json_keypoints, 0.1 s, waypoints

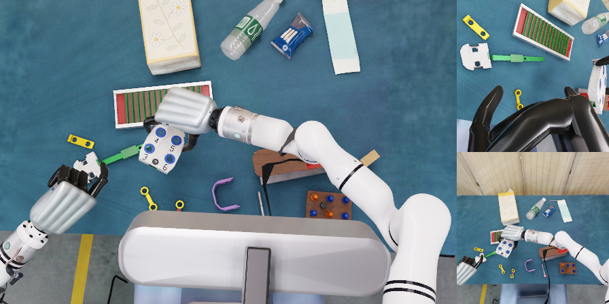R 407 132 206, -57 42 -71, 40 89 21, 72, tips -28 89 128, -41 146 140, -43 79 92, -54 79 74, -68 84 61. L 326 289 216, 48 -32 -81, 34 -79 52, 74, tips 37 77 131, 52 144 138, 49 78 87, 63 78 74, 72 83 55. Camera 209 1 1117, 19 1 -98, 3 -100 0
{"right": {"points": [475.1, 81.4, 290.4, 388.4, 90.9, 196.1, 425.3, 172.8, 215.1], "thumb": [-28.2, 89.4, 127.9], "index": [-40.5, 146.2, 140.2], "middle": [-42.7, 79.3, 92.4], "ring": [-54.2, 78.9, 74.1], "little": [-68.4, 84.2, 61.4]}, "left": {"points": [267.5, 328.4, 313.1, 341.5, 252.4, 239.8, 309.7, 326.5, 191.3], "thumb": [36.7, 77.2, 131.3], "index": [52.3, 144.4, 138.3], "middle": [49.4, 78.0, 86.6], "ring": [63.2, 78.2, 73.8], "little": [72.2, 83.5, 54.6]}}

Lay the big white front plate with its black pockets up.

{"right": {"points": [474.8, 81.2, 290.2, 392.4, 100.3, 198.0, 421.1, 163.6, 212.9], "thumb": [-28.5, 88.7, 128.5]}, "left": {"points": [262.0, 279.6, 321.9, 332.8, 201.2, 244.6, 321.0, 297.7, 206.5], "thumb": [36.9, 76.3, 131.7], "index": [52.3, 144.3, 138.3]}}
